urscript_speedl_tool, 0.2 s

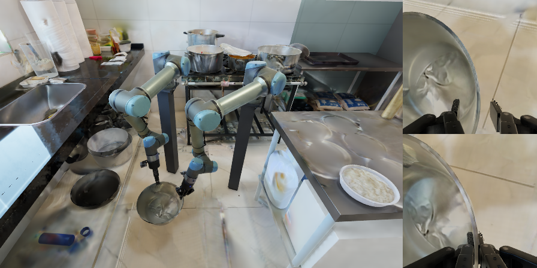R -110 1114 768, -32 94 -12, 88 34 32, 6. L -285 1073 866, 11 95 -29, -29 31 90, 45. Camera 1421, 1 60 80, 100 -2 0

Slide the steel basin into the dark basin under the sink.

speedl(in_tool([0.000, 0.000, 0.000, 0.00, 0.00, 0.00]), a=5) # right
rq_move(254) # right
speedl(in_tool([0.002, 0.005, 0.027, -0.02, -0.01, 0.01]), a=5) # left
rq_move(124) # left
